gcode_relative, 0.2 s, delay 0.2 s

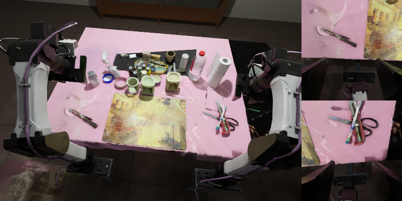R 311 -365 254, 33 -2 -94, -10 -99 -1, 68. L 274 360 326, 49 2 -87, 3 -100 0, 87. Camera -101 20 845, 52 3 -85, 10 -99 2

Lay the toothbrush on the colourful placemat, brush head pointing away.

T1 G91 G1 X12.6 Y-4.7 Z-25.7 A0.5 B3.7 C-2.2 S51.7
